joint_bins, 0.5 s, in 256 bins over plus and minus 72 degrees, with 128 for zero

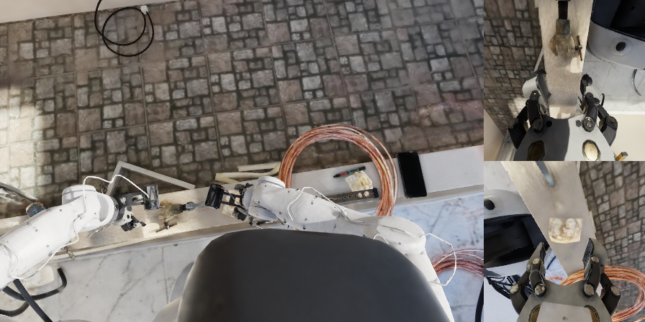R joints -39 -77 -5 -66 -46 -9 43, 321 45 74, 7 33 -94, 98 -19 0, 78. L joints 60 -23 -20 -92 64 -31 -19, 268 336 131, 8 -29 -95, -97 -26 0, 60. Camera 176 25 1194, 24 1 -97, 5 -100 0

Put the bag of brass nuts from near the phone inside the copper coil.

123 117 126 150 125 126 117 167 128 128 128 128 128 128 128 130
